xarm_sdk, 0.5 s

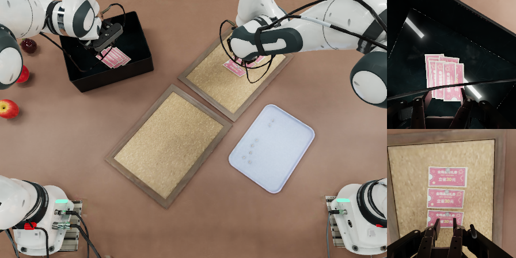R 546 -158 58, 0 0 -100, -69 -73 1, 29. L 604 375 56, 0 0 -100, -74 68 0, 59. Camera -91 12 1038, 34 1 -94, 0 -100 -1
right.set_servo_cartesian([545.8, -158.1, 58.3, 179.6, 0.0, -43.4])
right.set_gripper_position(277)
left.set_servo_cartesian([603.6, 375.1, 56.0, 179.9, 0.1, -132.5])
left.set_gripper_position(560)

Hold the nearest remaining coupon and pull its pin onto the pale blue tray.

right.set_servo_cartesian([545.6, -158.1, 58.4, 179.7, 0.0, -43.4])
left.set_servo_cartesian([589.6, 276.8, 162.2, 179.7, -0.1, -131.8])
left.set_gripper_position(0)
